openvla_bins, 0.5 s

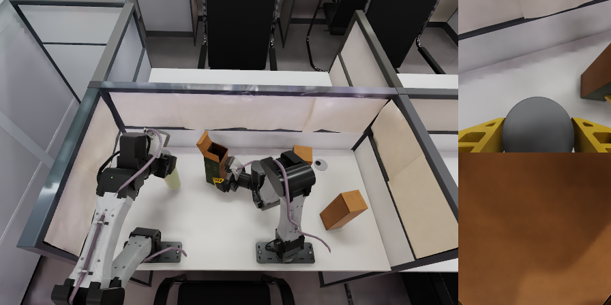R -38 77 975, -89 -25 38, 43 -75 50, 66. L -212 15 800, 19 -21 96, 96 26 -13, 46. Camera 931, 3 -54 -84

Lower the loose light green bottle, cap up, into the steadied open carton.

128 128 128 128 128 128 170 167 113 91 123 135 138 112
